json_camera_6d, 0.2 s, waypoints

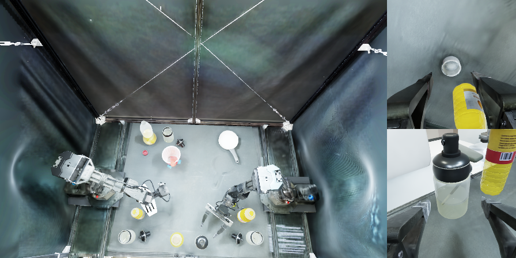R 70 498 1073, -59 77 -23, -80 -54 25, 67. L -235 388 1148, -3 43 90, 48 80 -37, 53. Camera 1250, 2 -44 -90
{"right": {"position": [0.070, 0.498, 1.073], "rotation": [-0.068, -0.329, -0.942, -0.804, -0.541, 0.247], "gripper": 0.067}, "left": {"position": [-0.235, 0.388, 1.148], "rotation": [0.877, -0.421, 0.233, 0.480, 0.796, -0.369], "gripper": 0.053}}

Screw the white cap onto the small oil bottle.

{"right": {"position": [0.070, 0.498, 1.073], "rotation": [-0.068, -0.329, -0.942, -0.804, -0.541, 0.247], "gripper": 0.067}, "left": {"position": [-0.235, 0.392, 1.157], "rotation": [0.876, -0.421, 0.234, 0.480, 0.797, -0.367], "gripper": 0.053}}
